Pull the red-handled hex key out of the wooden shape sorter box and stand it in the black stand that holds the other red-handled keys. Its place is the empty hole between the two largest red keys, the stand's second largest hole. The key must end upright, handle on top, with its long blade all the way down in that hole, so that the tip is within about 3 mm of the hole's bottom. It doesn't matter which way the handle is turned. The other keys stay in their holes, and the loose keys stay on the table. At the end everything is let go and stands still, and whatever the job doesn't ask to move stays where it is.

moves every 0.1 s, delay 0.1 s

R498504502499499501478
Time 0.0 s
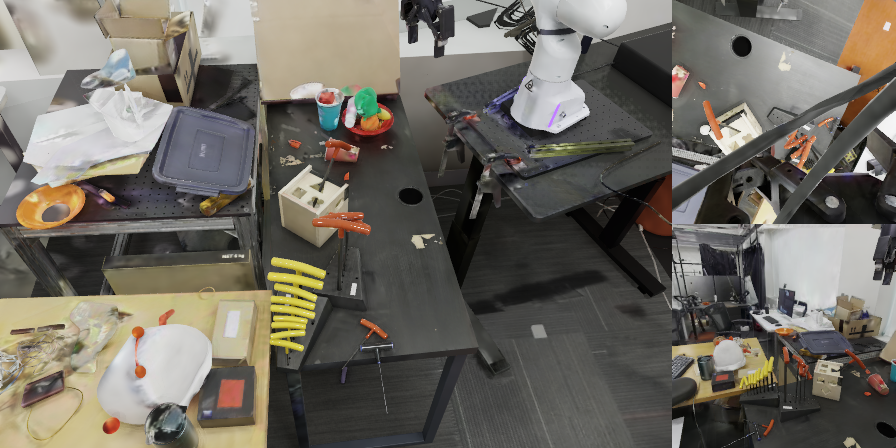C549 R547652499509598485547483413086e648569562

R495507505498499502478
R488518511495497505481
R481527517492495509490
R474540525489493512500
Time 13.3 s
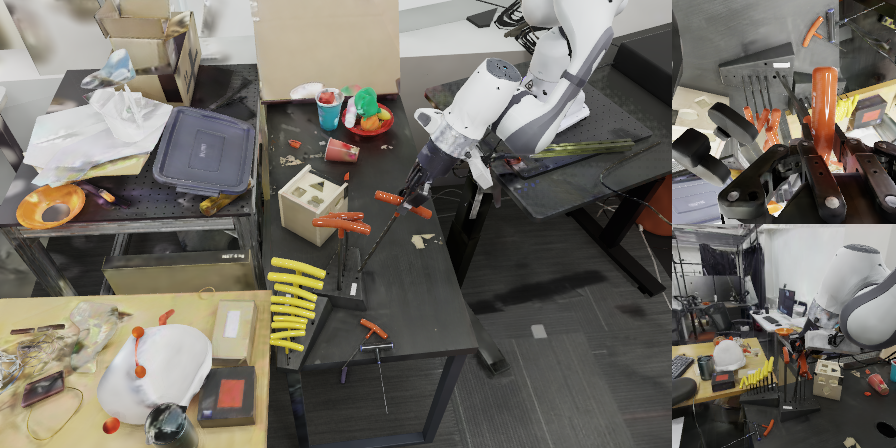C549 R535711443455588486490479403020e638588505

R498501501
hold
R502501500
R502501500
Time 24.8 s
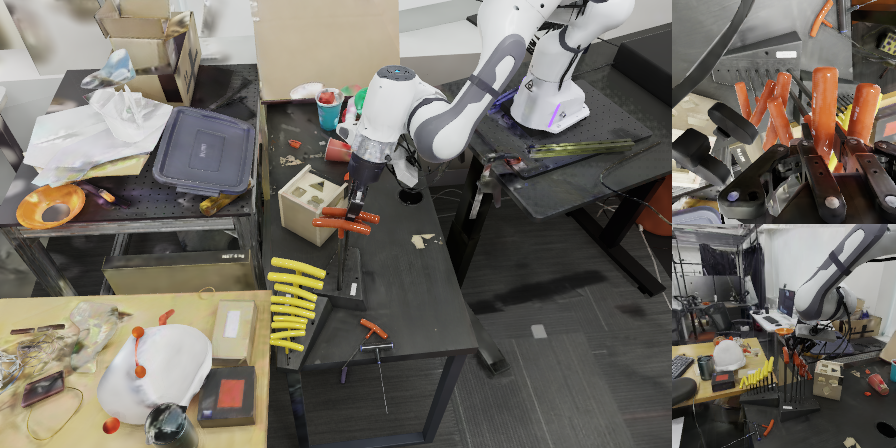C549 R508724447477595480488477403020e610600501

R495502499501500495490
R495503497502499495490
R495503497502499495490
R496502498501499495490
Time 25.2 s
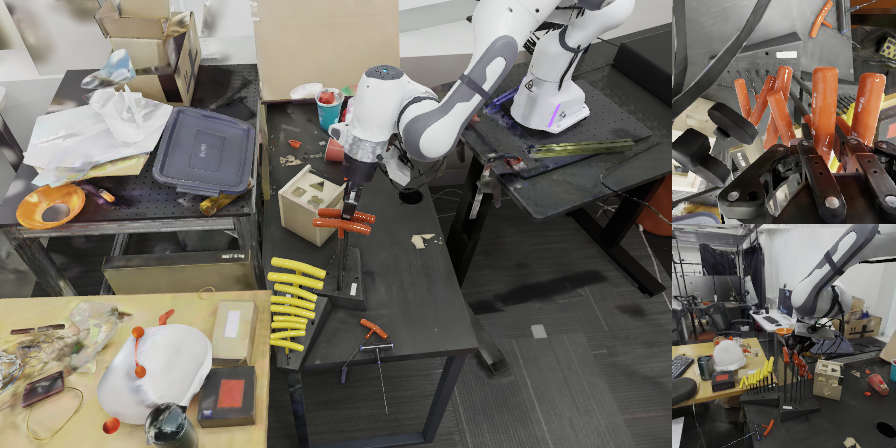C549 R506726447481596480488477403020e609603500

R496503498501500495490
R495503498501500495490e498512492
R495504498501500495490e498513491
R497503498502500496490
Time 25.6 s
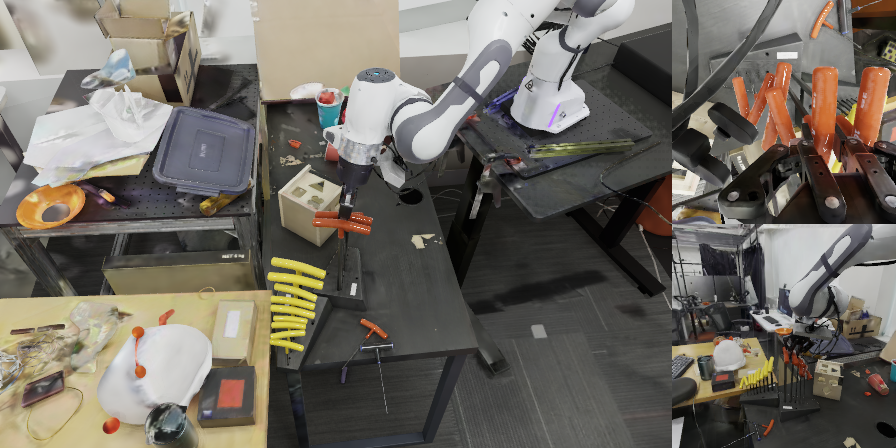C549 R504727447484597480487478403020e607605499

R498505497502500497490
R500507497502500497490
R500507498501500497490
R500504499501500497490
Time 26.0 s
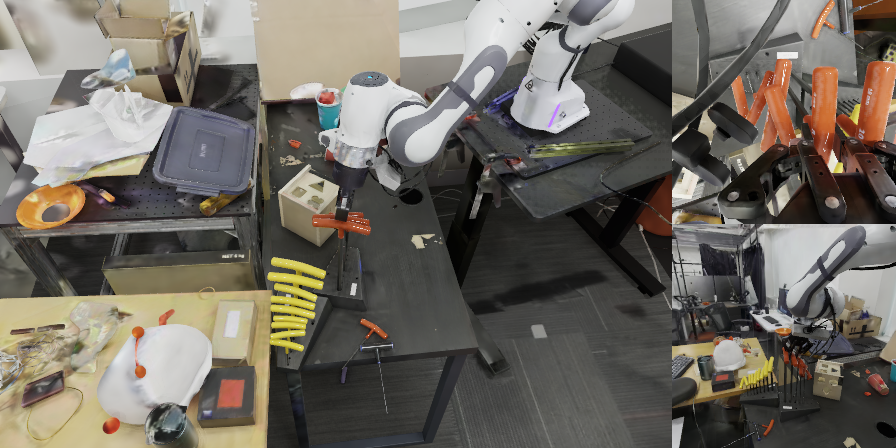C549 R503729446485597480487478403020e607607497

R501504500501500497490
R501504500501500497490
R502504500
R502504500
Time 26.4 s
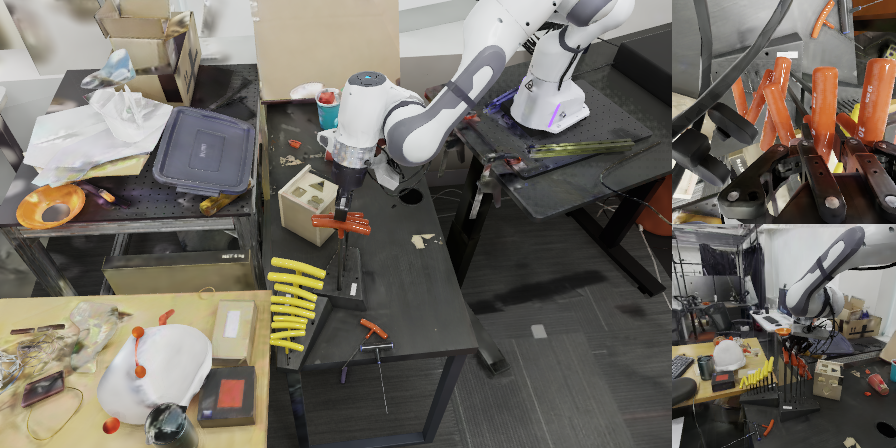C549 R503729446485597480487478403020e606608497

R502504500
R503504500
R503504500
R504504500
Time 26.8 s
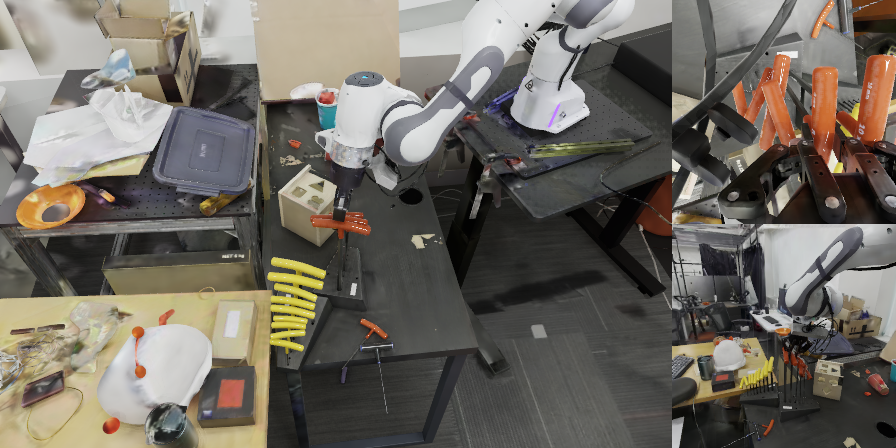C549 R502729446486597480487479403020e606609497

R505504500
R505504501
R505504501
R505504501
R502502500500500500514
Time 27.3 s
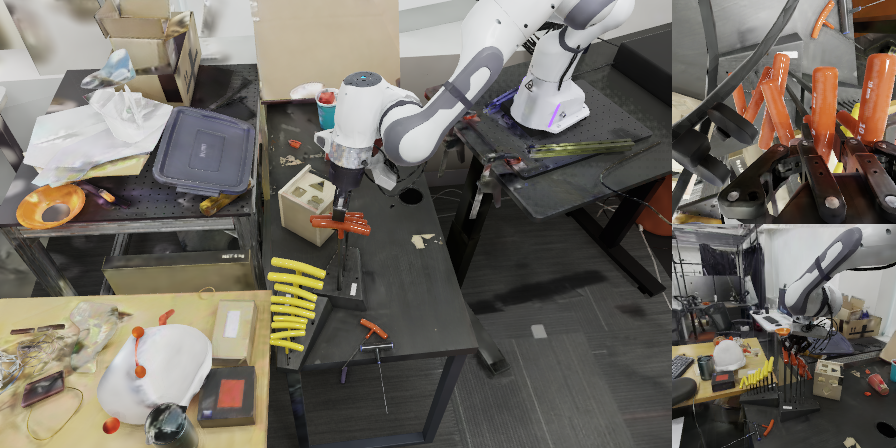C549 R502729446487597481487479403020e606609497

R500500500500500500508
R501494501500500500508
R501487503
R503473507
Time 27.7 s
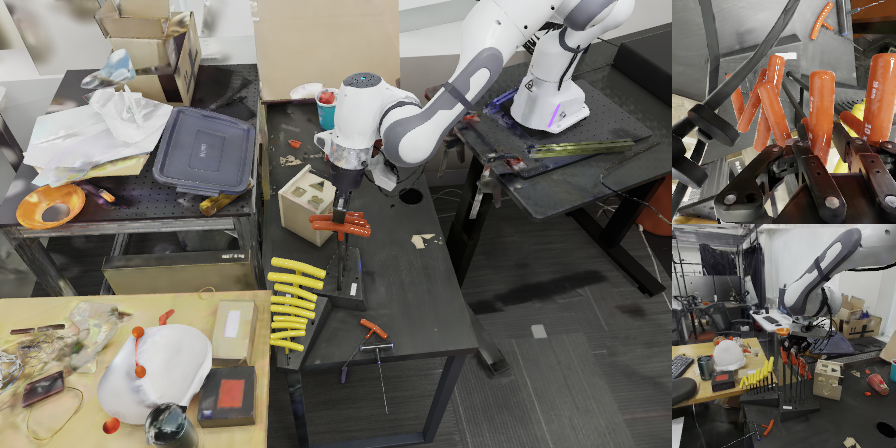C549 R502729445487597480487479403028e606609497

R504460510
R508445512
R512435515e526459518
R516437517500501499540e527458520
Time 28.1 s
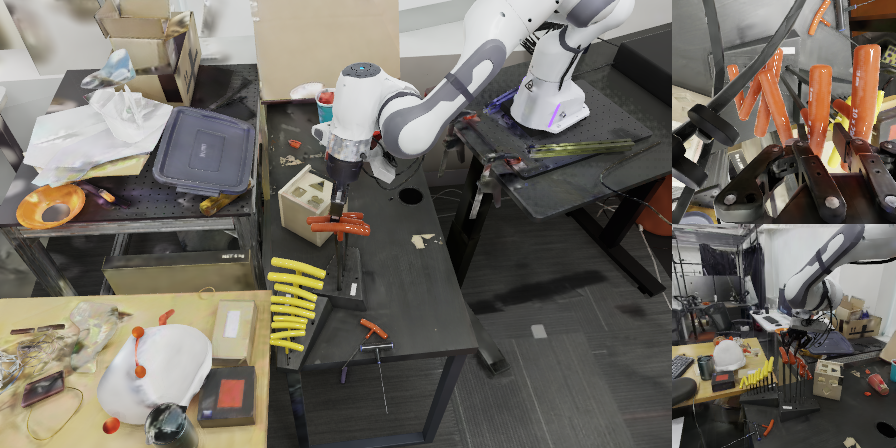C549 R500720446486597480489479403028e609606498

R519444518500501499540
R519465517501501499540
R517481517501502498540
R514492516502502498538
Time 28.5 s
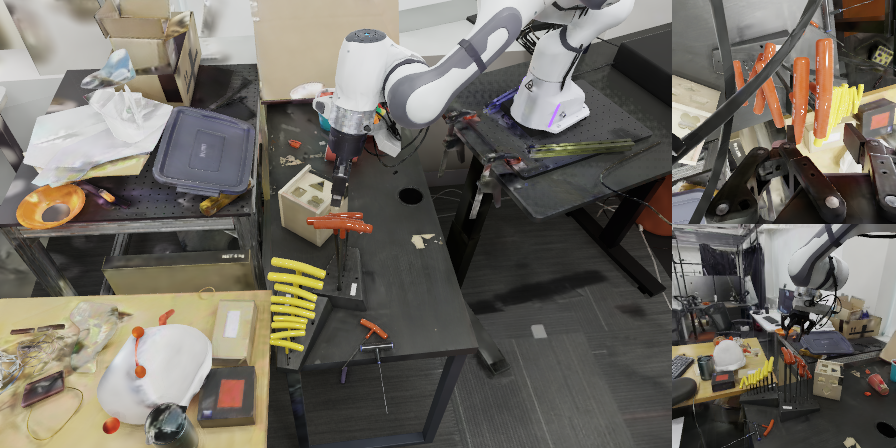C549 R502707446486597479490477403057e613600500

R511496516502502499529
R510495515502502499520
R509494513502502499512
R508493510
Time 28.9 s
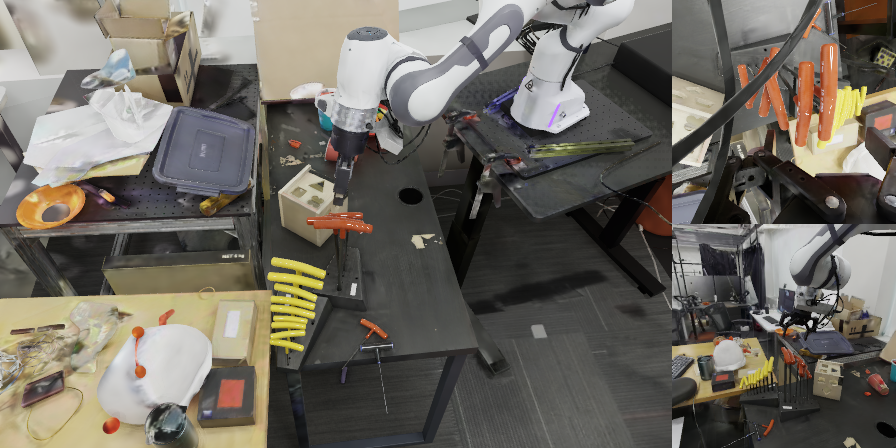C549 R503707448487597481489479403086e614598501

R506494507
R504496504
R502499503
hold
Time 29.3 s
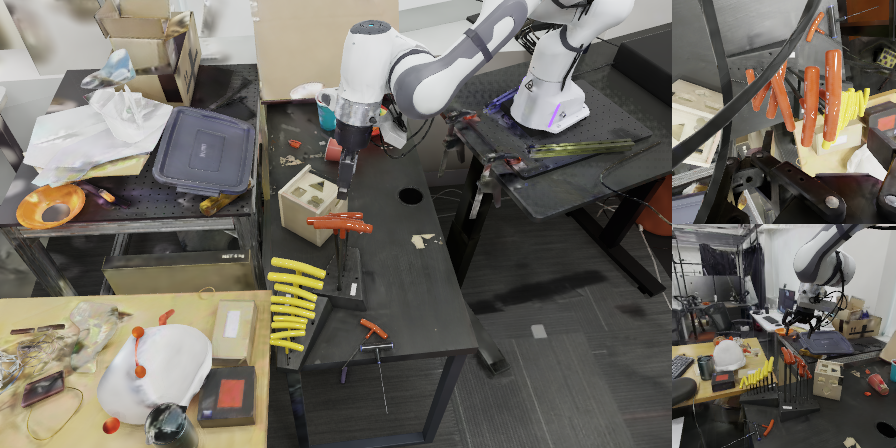C549 R506705450488597481487479403086e615596503

R498502499
R496502498
R496501498
R496501498
R496502499
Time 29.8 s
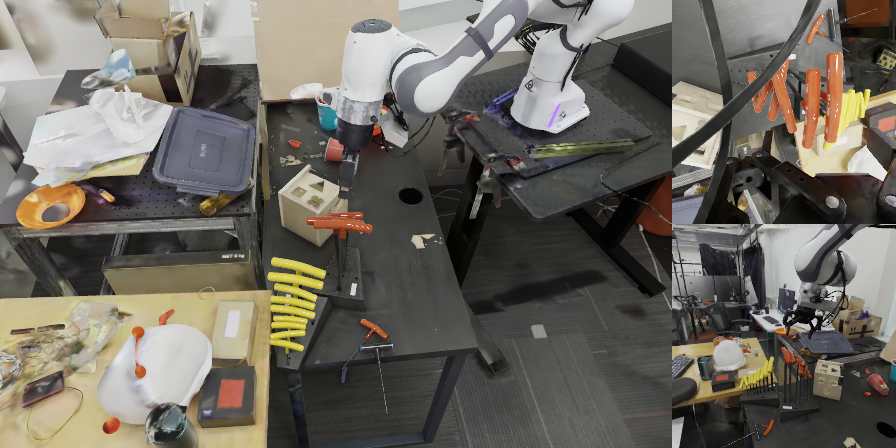C549 R506705450488597481487479403086e615595503

R496502499
R497502499
R497502499
R498502499
R498502499
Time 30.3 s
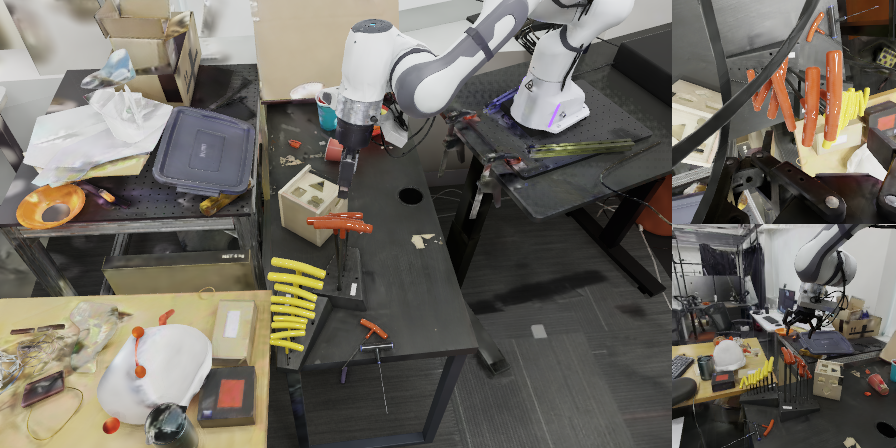C549 R506705451487597481487479403086e615595503

R498501499
R498500498
R498499498
R498499498
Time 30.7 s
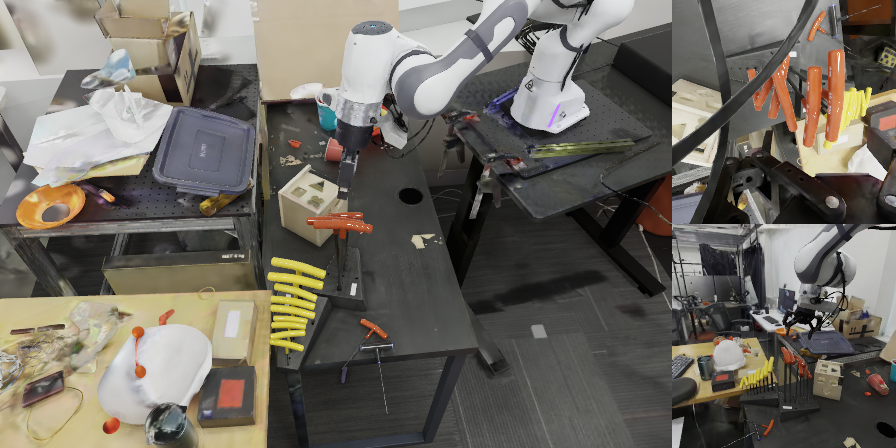C549 R505706450487597481488479403086e615596503

hold
hold
hold
hold
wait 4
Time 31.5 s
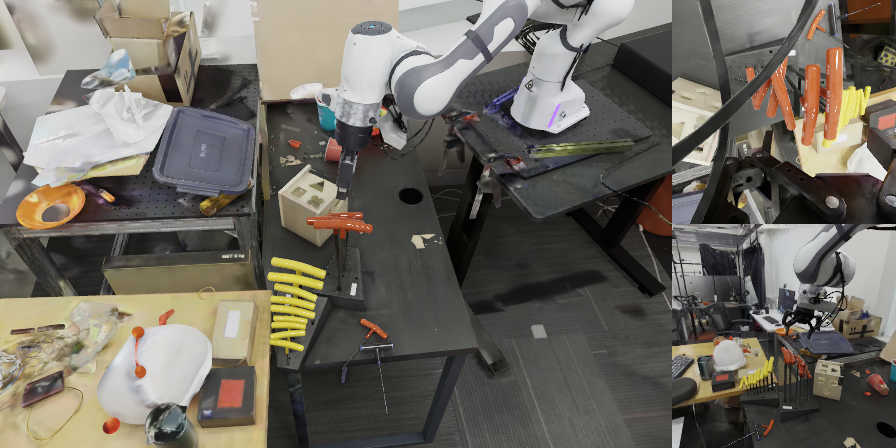C549 R505705450486597481487479403086e615596503

hold
hold
hold
hold
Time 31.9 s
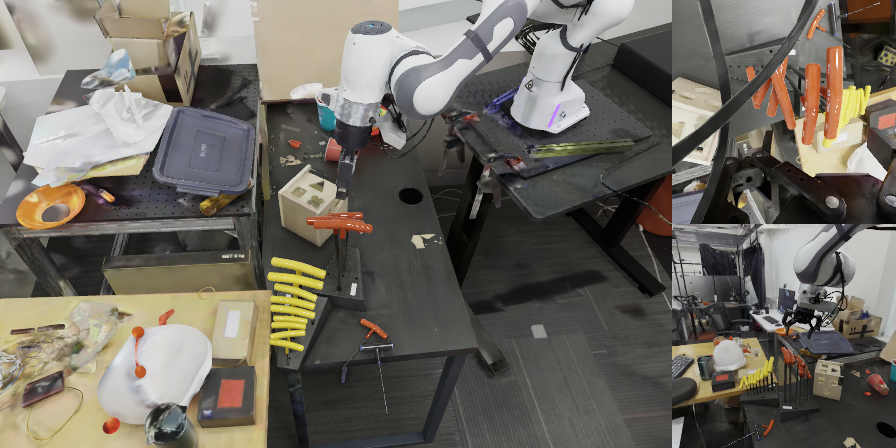C549 R505705450486597481487479403086e615596503

hold
hold
hold
hold
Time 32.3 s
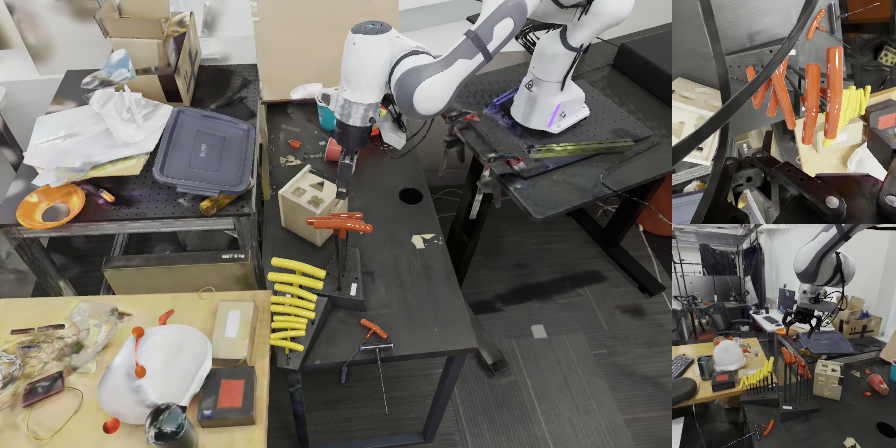C549 R505705450486597481487479403086e615596503

done
